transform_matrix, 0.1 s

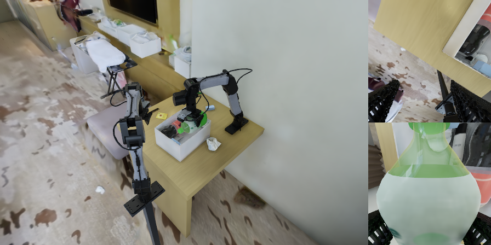R 110 -56 175, -17 5 -98, 98 5 -17, 90. L 293 190 220, 12 -9 -99, -86 -51 -6, 93. Camera -546 628 1040, 54 -51 -67, -68 -73 0
right matrix: -0.045 0.984 -0.171 0.110 0.997 0.054 0.050 -0.056 0.059 -0.169 -0.984 0.175; gripper: 0.090
left matrix: 0.504 -0.856 0.118 0.293 -0.853 -0.515 -0.086 0.190 0.134 -0.057 -0.989 0.220; gripper: 0.093

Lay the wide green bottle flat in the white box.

right matrix: -0.054 0.984 -0.168 0.116 0.998 0.056 0.010 -0.046 0.020 -0.167 -0.986 0.130; gripper: 0.076
left gripper: 0.094
